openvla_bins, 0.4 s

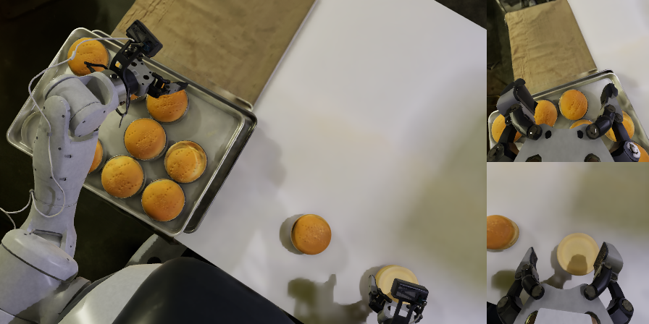R 362 289 1068, 22 -64 73, 96 28 -5, 111. L -170 -220 997, 60 -47 65, 69 72 -11, 120. Camera 1155, 0 -15 -99

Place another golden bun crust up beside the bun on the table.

138 133 126 126 127 129 239 128 128 128 128 128 128 255
